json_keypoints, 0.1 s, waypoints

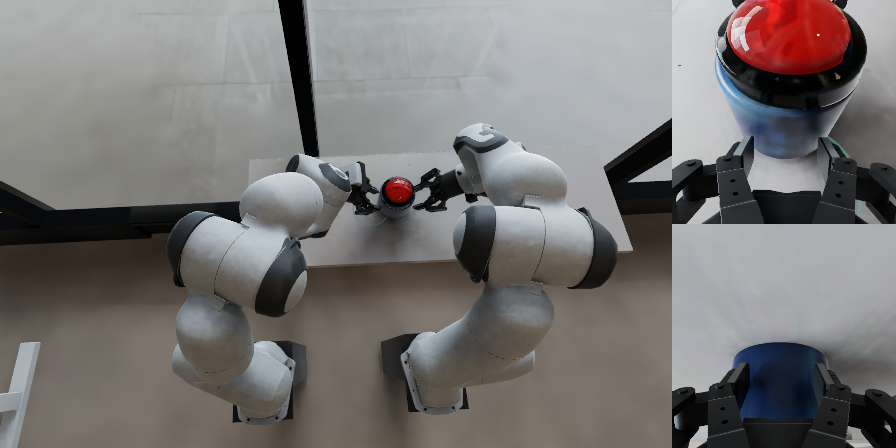R 470 -245 43, -1 70 -71, -100 0 0, 50. L 470 -112 46, 0 -71 -71, -100 0 0, 50. Camera 18 27 1064, 35 -1 -94, -5 -100 -1
{"right": {"points": [470.1, -329.8, 128.5, 504.4, -245.1, 43.3, 434.6, -245.4, 43.4]}, "left": {"points": [470.0, -26.7, 130.4, 435.3, -111.9, 45.8, 505.4, -111.6, 45.7]}}

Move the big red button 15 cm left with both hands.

{"right": {"points": [469.1, -322.1, 132.7, 503.5, -237.3, 47.6, 433.5, -237.6, 47.8]}, "left": {"points": [469.7, -33.8, 134.8, 435.3, -117.8, 48.8, 505.3, -117.4, 49.0]}}
